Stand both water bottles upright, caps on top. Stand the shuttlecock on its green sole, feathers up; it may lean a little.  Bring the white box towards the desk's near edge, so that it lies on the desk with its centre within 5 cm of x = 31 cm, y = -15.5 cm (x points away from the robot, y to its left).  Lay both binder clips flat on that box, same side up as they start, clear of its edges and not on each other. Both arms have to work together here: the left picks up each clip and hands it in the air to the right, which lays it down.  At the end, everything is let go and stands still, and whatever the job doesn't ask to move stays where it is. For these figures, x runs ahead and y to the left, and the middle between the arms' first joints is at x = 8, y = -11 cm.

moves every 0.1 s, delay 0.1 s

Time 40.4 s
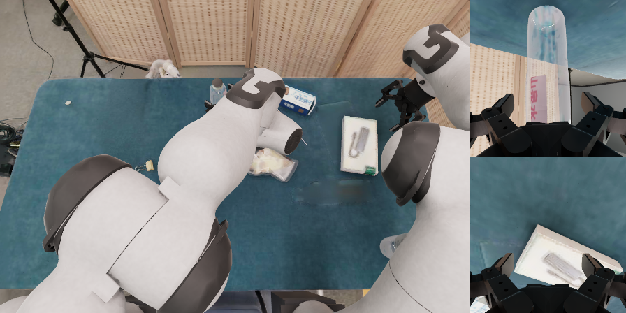C569 R614705360468594489532500405085e575593277 L484693376442544569424500435085e472587257

R498527497 L520480470
R496523498 L521477467
R496520499 L522474464
R495512501 L515479471
R493512501 L512477469497497498465
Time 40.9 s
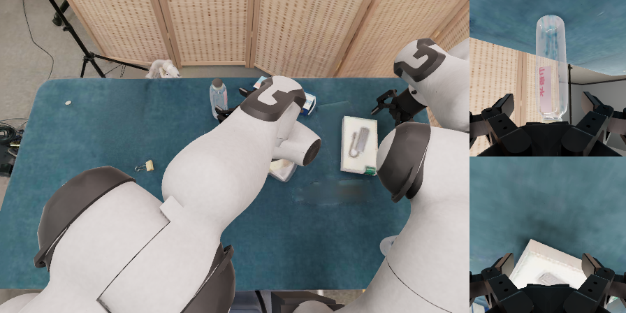C569 R615715359470594487532498405085e576597279 L493685367442542570424501435085e472583251

R492512501501501503500 L509475467496495497465
R491512501501501503500 L507475467496494497467
R487509495501501503500 L499484467496490494482
R483506491502502503500 L489494466495486490500
R479502477502503503500 L481503468495482488500
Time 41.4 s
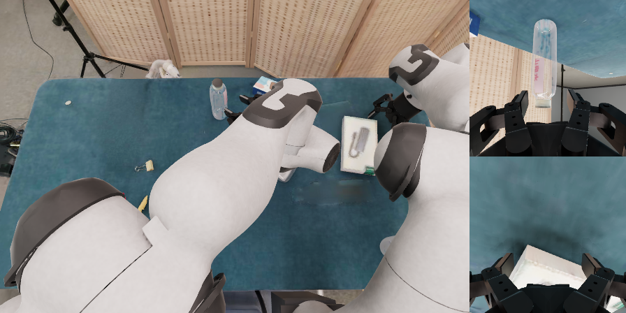C569 R614720358470594487533497406085e575597279 L495679355438549561432506427050e470577247

R475499464502505504500 L477507470495481487500
R476494464501504504500 L482506477496485490500
R473490455500505505500 L483506478497485490500
R470490449500505505500 L484506476497483489500
R472491455501505504500 L486505478497485490500
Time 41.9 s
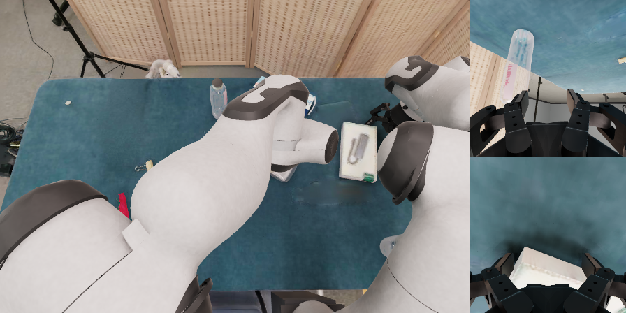C569 R611721349468594488529497404085e574592277 L489682348434557548448511415050e467574246

R469490452501505504500 L486504477497485490500
R467490449501506505500 L484505475497483490500
R469490455502505504500 L486503477497485491500
R468490452501505504500 L485504476497484491500
R467490451502506504500 L485504475497483490500
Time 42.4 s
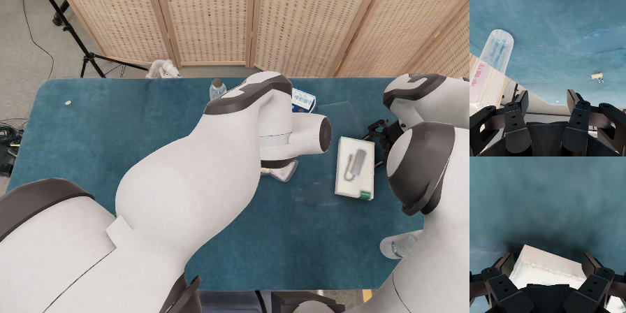C569 R605721334466593489524497403085e572583271 L484685341432565534467514407050e465573246

R469490457502505504500 L487503478497485491500
R467490455502505504500 L486504477498484491500
R465490454501506504500 L486504475498482491500
R467490459502505503500 L488503477498484492500
R465490457502505503500 L487503476497484492500
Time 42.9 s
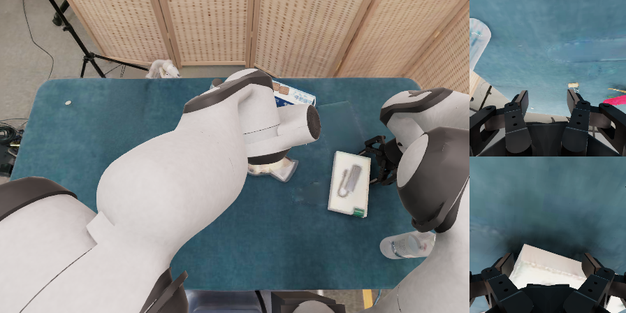C569 R599721321463592490519497402085e570576265 L478688334433572519489516402050e462571246

R463490455502505503500 L486504474497482491500
R465490459502505503500 L488503477497484492500
R463490457502505504500 L487503476497483492500
R460490456502505504500 L487503475498482492500
R464491461501505503500 L489502477498484493500
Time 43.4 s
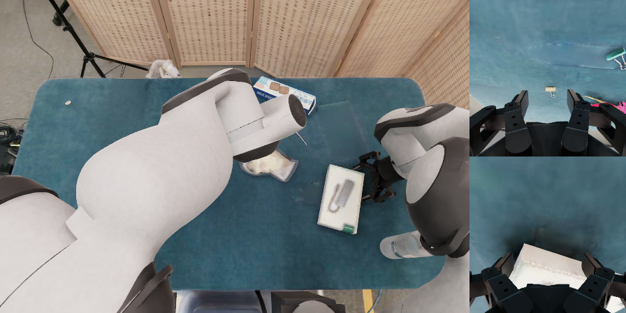C569 R591721308461592493514498401085e568570258 L473691326436577503512514402050e459569246

R460491461501504503500 L488502476498483493500
R456491461502503503500 L488503475497482492500
R458491466502503502500 L489502478497484493500
R454491467502502502500 L488502477497483493500
R451490468501501502500 L487502476498482493500
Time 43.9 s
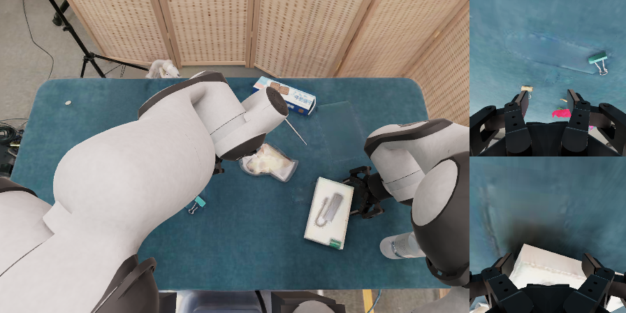C569 R580721298458591494511498401085e565565253 L468694319442581489533511406050e455568246

R455491472 L490501478498484494500
R452491474501499502500 L488502478498483494500
R449491475501498502500 L488503477498482493500
R454492477 L489502480498484494500
R452493478501497502500 L488502479498483494500
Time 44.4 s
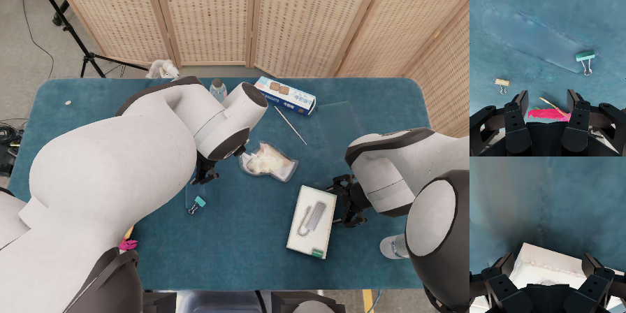C569 R564720292456590493513498401085e560562249 L462697310451583473556506417050e451566247

R450493478501497502500 L488503479498481494500
R456493480501497501500 L490502481499484494500
R454493481501496501500 L490502483499485494500
R452493483501495501500 L491502484499485494500
R457493484501495501500 L494501487500488495500
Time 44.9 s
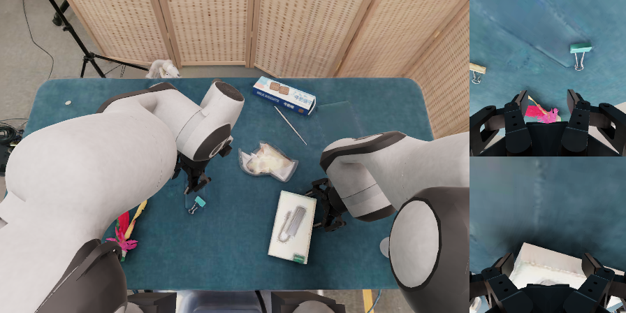C569 R550720290455589490518499402085e556561248 L457699304459583462570502429050e449565247

R456493485501494501500 L497500493500492495500
R454494485500494501500 L501498497501496496500
R460494486500495501500 L504497499501498496500
R458494485500495500500 L505497500501499496500
R456495484500495500500 L505497500501499496500
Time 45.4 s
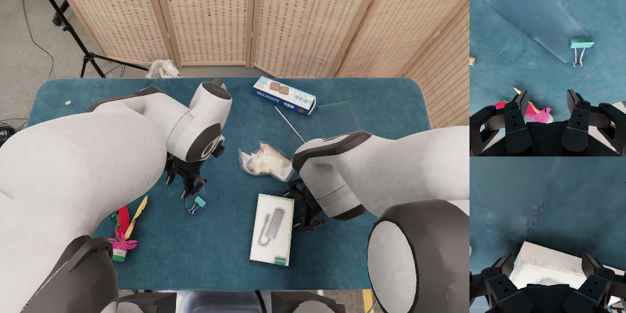C569 R533719289453587486529500404085e550561248 L456700302462583459575501433050e447564246

R462495484500496500500 L505497500501499496500
R462495482499496500500 L503497500501499497500
R465496482499497500500 L502498500
R468496482499498500500
R475497484
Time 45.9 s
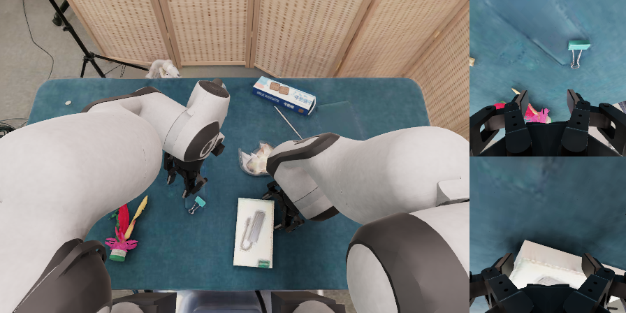C569 R520719288453587483536501407085e546561248 L457699302465585460576500435050e446564246

R479497484499499499500
R483497485
R485498485
R487498486498501499500
R489498486
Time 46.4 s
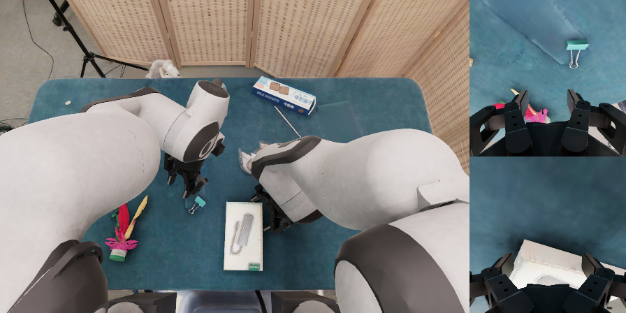C569 R513718286453586481539501408085e544561248 L457699302465585460575500434050e446563245

R489498487499501499500
R489498488
R489498488499501499500
R492499488
R495499489
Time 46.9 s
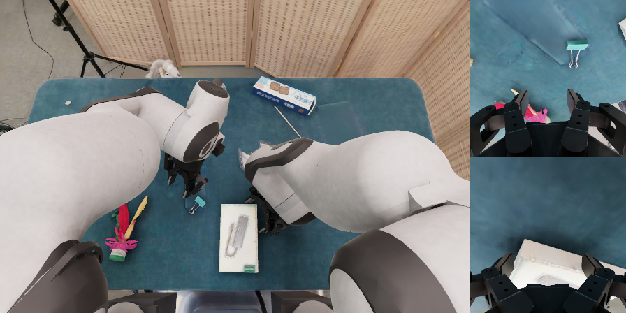C569 R509718285453586480540501408085e543561247 L457699302465585460575500434050e446563245

R497499490
R498499491
R499499491
R500499491
R501499492
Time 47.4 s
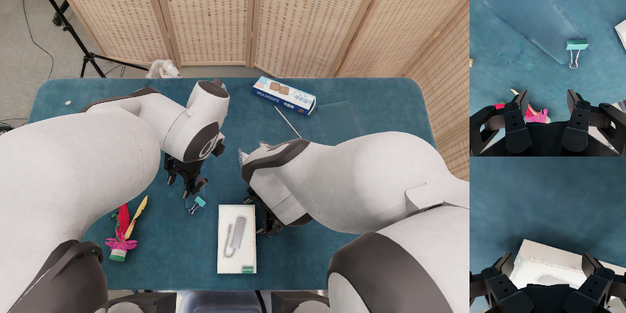C569 R508718284453586480539500408085e542561247 L457699302465585460575500434050e446563245

R502498493
R502497496
R502497498
R502497500
R501497501
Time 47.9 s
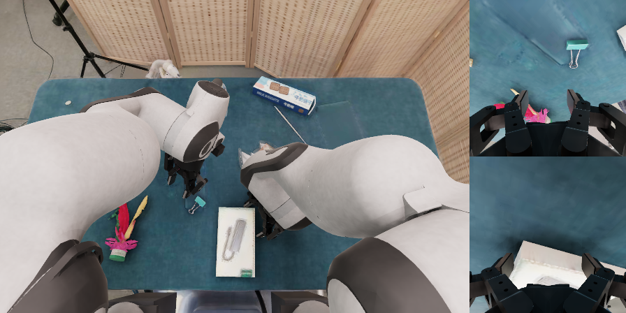C569 R509718282454586480538499408085e542560246 L457699302465585460575500434050e446563246

R500498502
hold
hold
hold
hold
hold
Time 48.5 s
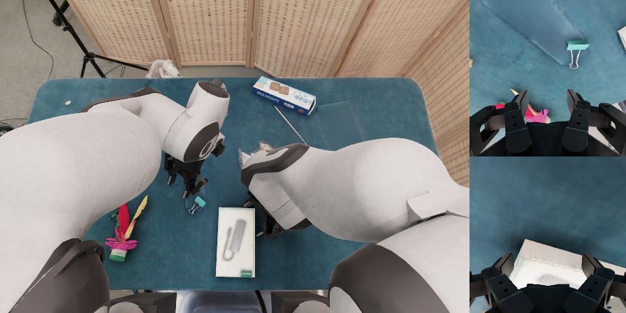C569 R509718282454587481538500408085e542560245 L457699302465585460575500434050e446564246

hold
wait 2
R505488505 L508502499503500498500
R510476509 L516504498506500495500
R510475509 L516504497505501495500
R510469509 L521504492506501495500
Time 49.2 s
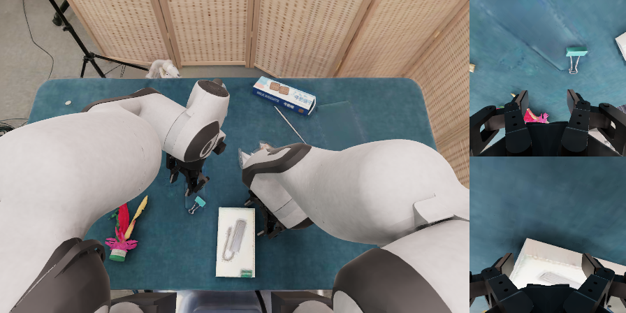C569 R510715284453586480538499407085e543559242 L459700304468587463576500435050e446564246

R509468504 L523504489507501494500
R508470500 L524503488508501494500
R508473497 L521500487507500494500
R508479496 L517497486506499496500
R508486495 L514494487506499496500
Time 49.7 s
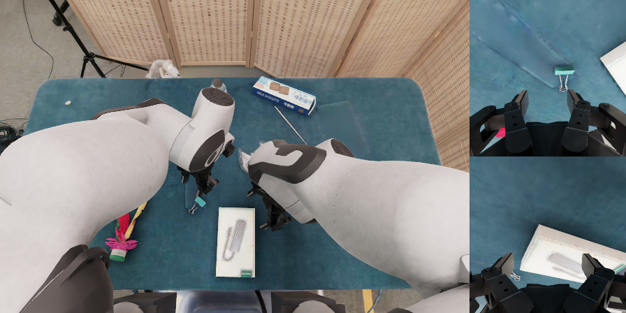C569 R511704287453586482537501407085e544555233 L467704304474592470574499433050e447563245

R507493495 L513493487506498496500
R507497495 L513493487506498497500
R506499495 L513493486506498497500
R506499496 L513493486505498497500
R505499496 L513493485505498497500
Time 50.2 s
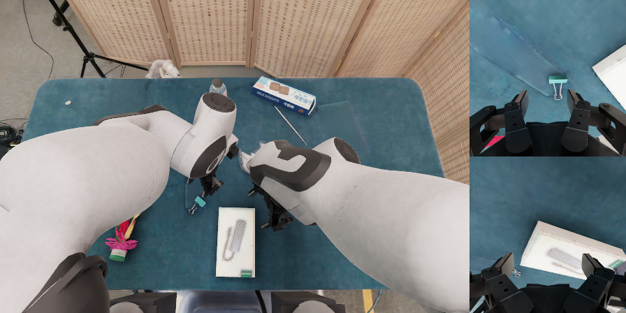C569 R511703286453586481537500407085e544554229 L470705304477594474574499432050e447563244

R504498497 L510492486504498498500
R502498498 L507492486503498499500
R500498499 L505491487503498499500
L504491487502497499500
L503491487502497499500
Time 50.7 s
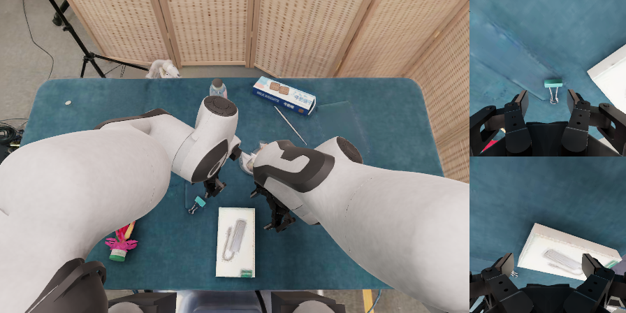C569 R513703286453586480538500408085e544554229 L472705304479594475574499432050e446562243

L503491487502498499500
L503492489
L502493492
L501495496
hold
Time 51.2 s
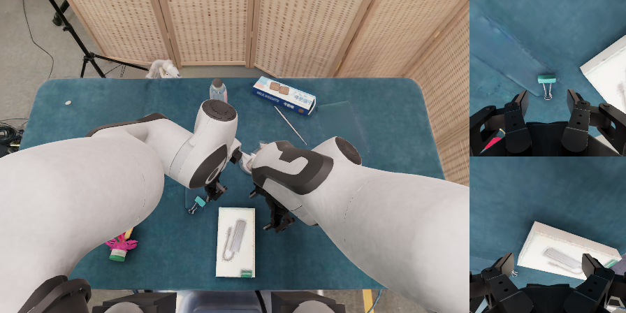C569 R512703286454586480538500408085e544554229 L473703300480595476575499434050e445561240

L499501502
L499503503
L499503503
L499503503
L499503503
L499503503
L499503503
L499503503
L499503503
L499503503
L499502503
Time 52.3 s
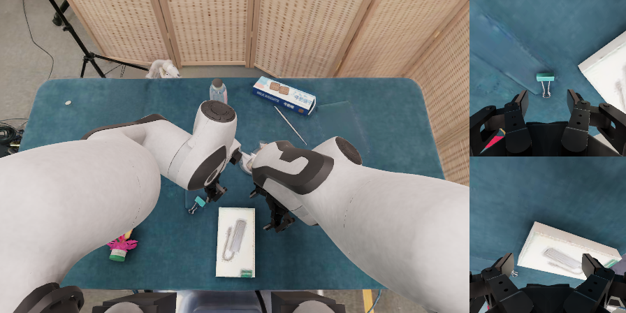C569 R512703286453586480538500408085e544554229 L473703300480595476575499434050e444560239

L499501503
L500500503
L500499503
hold
hold
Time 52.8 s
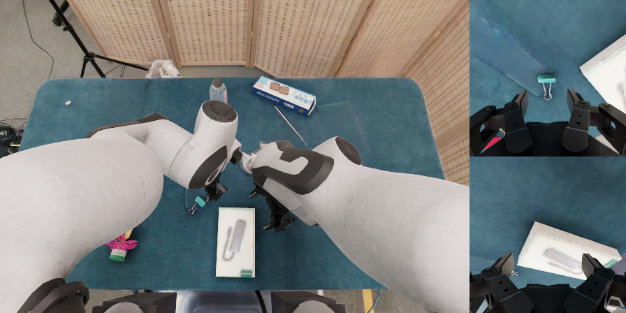C569 R512703286453586480538500408085e544554229 L473703301480595477575500434050e445561240

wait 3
L497509497
L496518496500499501500
L495526495
L495529495
L496527494500498500500
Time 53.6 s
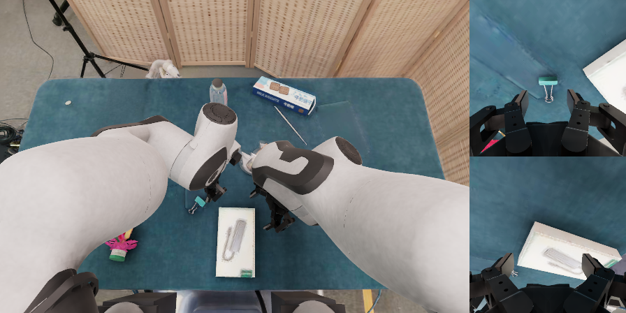C569 R513703286454586480538500408085e544554229 L472708300479595476575500434050e446562243

L498518495
L499514495
L501510496
L502509496
L502508495
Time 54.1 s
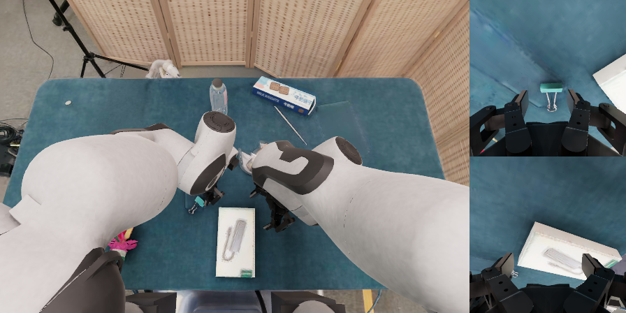C569 R513703286454586481538500408085e544554229 L470714300478594476575501434050e449565246

L502509494
L502510494
L502510493
L502508494501499497500
L503506494501498497500
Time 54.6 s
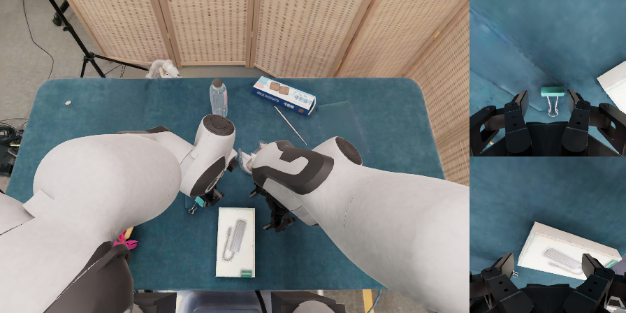C569 R513703286454586481538500408085e544554229 L470717300477594476575502434050e450566247

L504503494500498497500
L504501494
L504501494
L505501494
L505501494
L503500496
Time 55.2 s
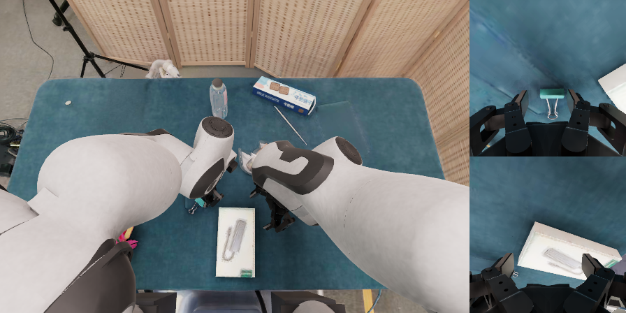C569 R513703286454586481538500408085e544554229 L470718299479595476576501435050e451566248

L502499497
L500498499
L500497500
L500497500
L500497500
L500497500
L500497500
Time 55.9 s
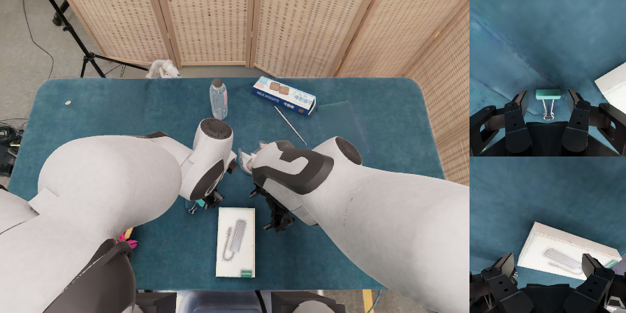C569 R513703286454586480538500408085e544554229 L470719298480595476577500436050e450566248

L500497500
L500497500
L500498499
hold
L499500498
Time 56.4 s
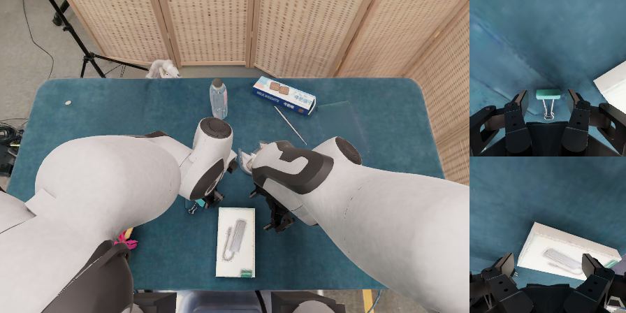C569 R513703286454586480538500408085e544554229 L471718299480595476576500435050e450566248

hold
hold
hold
hold
hold
L500500500500500500460
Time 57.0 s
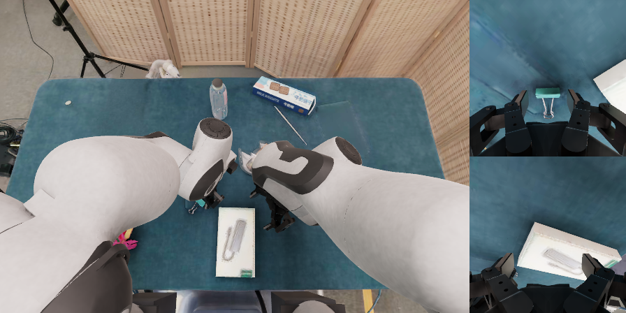C569 R513703286454586480538500408085e544554229 L470718298480595476576500435050e450566247

L500500500500500500460
L500500500500500500460
L500500500500500500467
L500500500500500501470
L500500500500500501470
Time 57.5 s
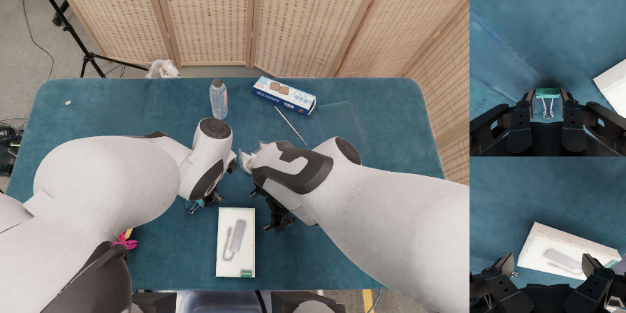C569 R513703286454586480538500408085e544554229 L471718298480595476576500435030e450566247

L500500500500500501470
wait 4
R500497503499503502460 L500485500
R500494505499506505460 L501470500
R500493505499506505460 L501469501
R500489507498510509465 L503469502501492500490
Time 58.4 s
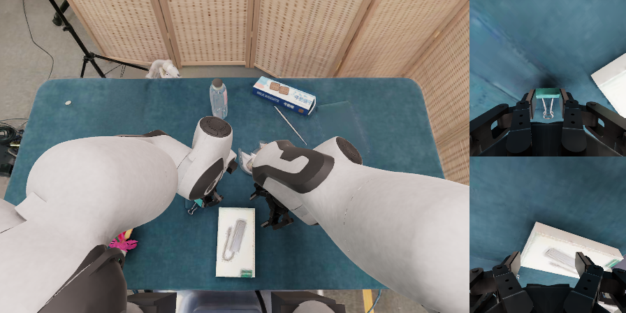C569 R512703287452586482536500407054e545554229 L471714298480595475576499435029e448564245

R500484509497513512480 L504474501502484501490
R500480511497516515491 L504481500501477501490
R501477513497518516500 L505486499501474501490
R501475513497518517500 L505489499501473501490
R500474513498518517500 L506489499500472501490
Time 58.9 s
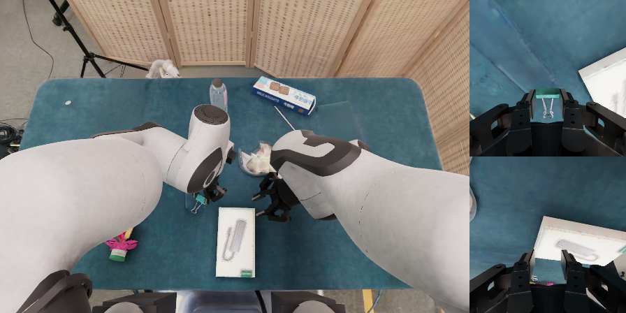C569 R512699290438578488518500402034e546554229 L473706297486595472589500455029e444561241

R499475511498516515500 L506489499500472500490
R499476510499514514500 L507489500500471500490
R498480506500510510500 L506488500500471500490
R498483503501506507500 L505489500500471501490
R498486501501503505500 L505489499500472501490
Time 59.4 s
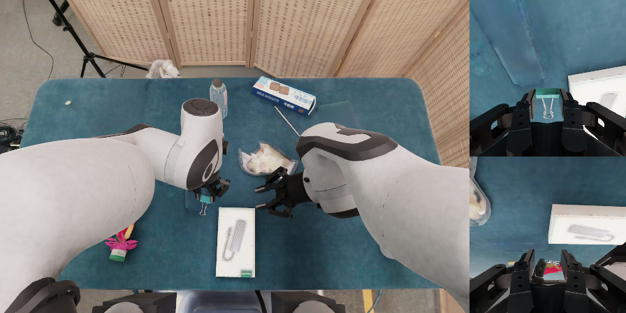C569 R513695294428569497503498400034e548554229 L477703297496595469599500487029e443560239

R497486500501502504500 L505489498500472500490
R498487500501502504500 L504490497500471500490
R498487500501502504500 L504490498501471500490
R499488500502502503500 L503491498501471500490
R500491499 L504492500502471500490
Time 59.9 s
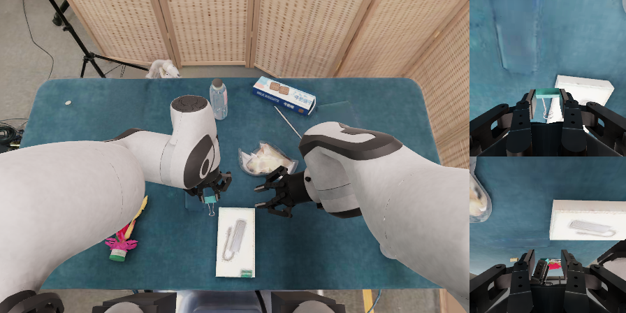C569 R512692295426567498502499400034e548554228 L480699295507595468597501524029e440558236

R500495497 L504493500502471500490
R500499495 L503493501502471500490
R500501495 L504494500502471500490
R500502496 L504494500502471500490
R500502498 L504494500502471500490
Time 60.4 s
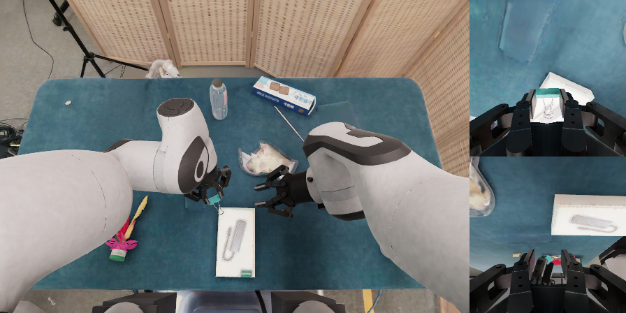C569 R512691294425567499501500400034e548553225 L483697295516595472585501553029e437557233

L505494499501471500490
L507494499501472500490
L508495498502472500490
L509495498502472501490
L509496497502471501490
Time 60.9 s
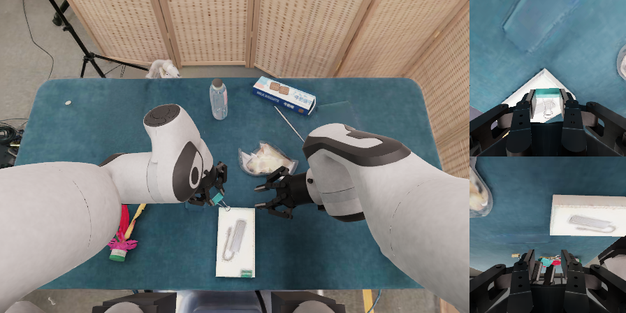C569 R512691293425567499501500400034e548553225 L485696295525595480560501580029e435555230

L509496497502471500490
L508496498502471500490
L507496498501472500490
L507496498501472500490
L508496498501472500490
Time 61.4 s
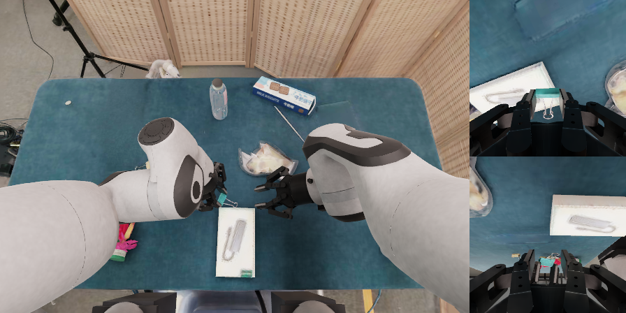C569 R512691293425567499501500400034e548553225 L488695294529595488532502595029e434554227

L508497498502472500490
L507497498502474500490
L506497498502476500490
L504497499501484500490
L502497499501490500490
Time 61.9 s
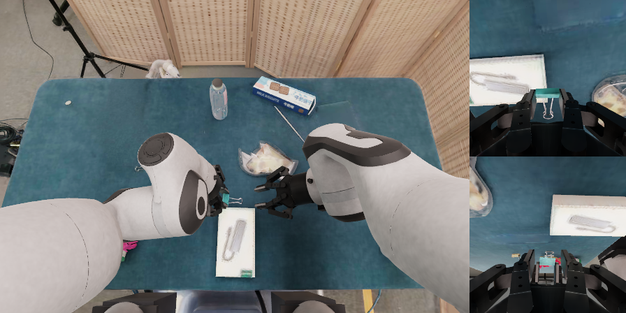C569 R512691293425567499501500400034e548553225 L490695293531595498503502600029e434554225

L501497501501494500490
L501497501502495500490
L501498501502496500490
L501498501502497500490
L501498500
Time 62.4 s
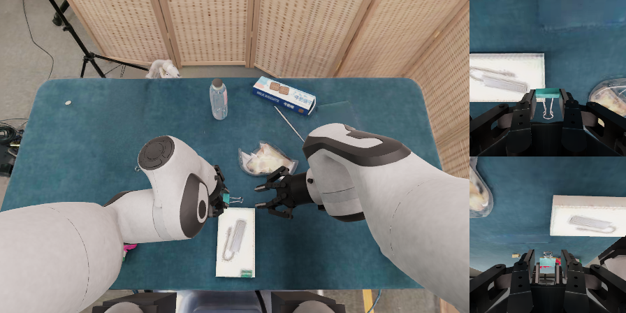C569 R512691294426567499501500400034e548553225 L490695294531595499500501600029e433554224

L501498499
hold
hold
hold
hold
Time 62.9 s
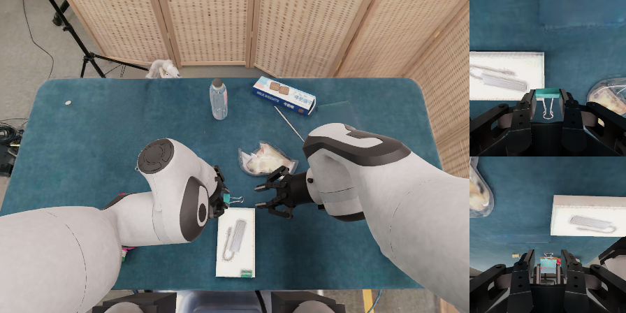C569 R512691294426567499501500400034e548553225 L490694294531595500499500600029e433554223

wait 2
R492504500
R484506500
R484507499
R483509497
R485510497
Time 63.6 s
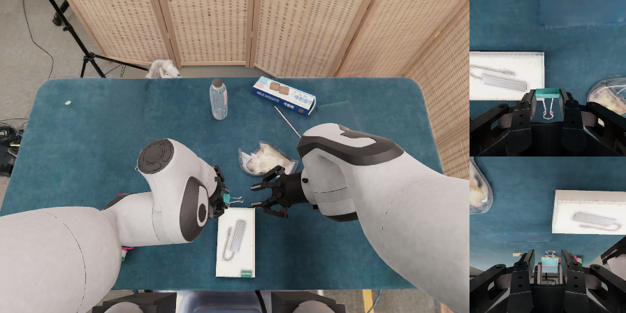C569 R508692294425567500501501400034e547553226 L490694294531595500499500600029e433554223

R487510498
R489509499
R492508499
R492507500
R492506501
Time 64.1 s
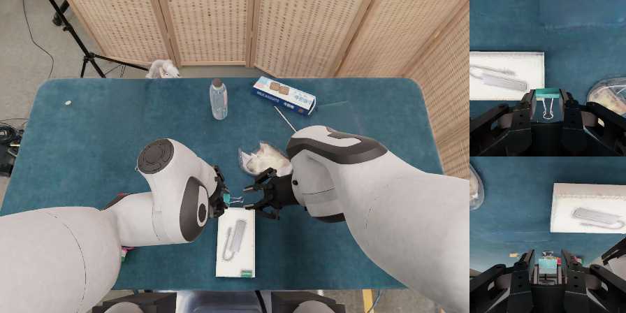C569 R504694293425567500501500400034e546554228 L490694294531595500499500600029e433554223

R491507501
R491507501
R494506500
R496505501
R498504501
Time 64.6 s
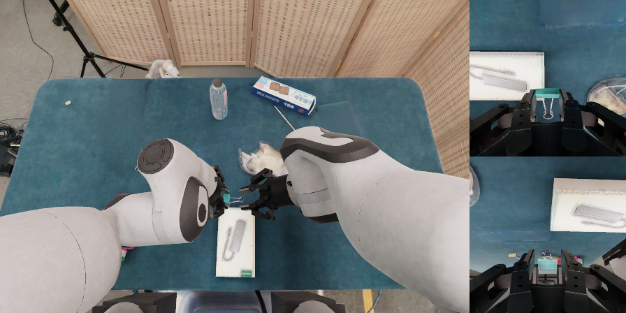C569 R502694293425567500501500400034e546554229 L490694294531595500499500600029e433554223

R499504501
R499504501
R499504501
R499504501
R499503501
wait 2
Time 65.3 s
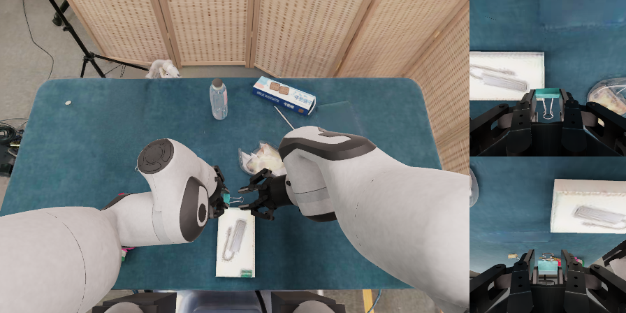C569 R501695293426567499501500400034e546554230 L490694294531595500499500600029e433554223

hold
hold
hold
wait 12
R501499499500500500466
R501499499500500500466
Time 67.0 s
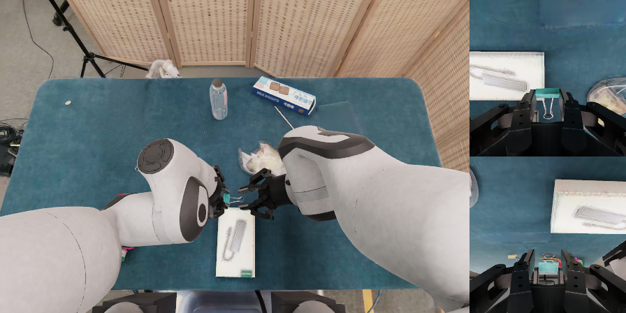C569 R501696294426567499501500400026e546555231 L490694294531595500499500600029e433554223

R501499499500500500467
R501499499500500500482
R501499500500500500489
R501499500500500500489
R501499500500500500489
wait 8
L499501499500500500520
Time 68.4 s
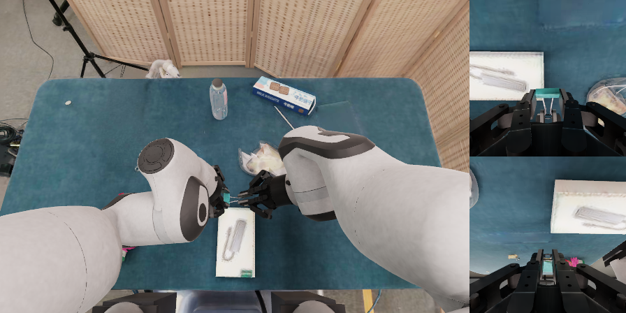C569 R501696294426567499501500400011e546554231 L491694294531595501499500600029e433554224

L499501499500500500520
L499501499500500500520
L499500500500500500514
hold
R500501497
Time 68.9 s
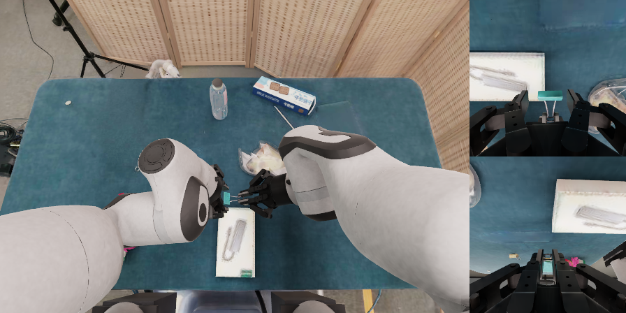C569 R501695294426567500501501400011e546554230 L490695293530595500499500600050e433554224

R500501497 L500498501
R500501497 L500498501
R500501497 L500498501
R500501498 L500498501
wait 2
L486492500
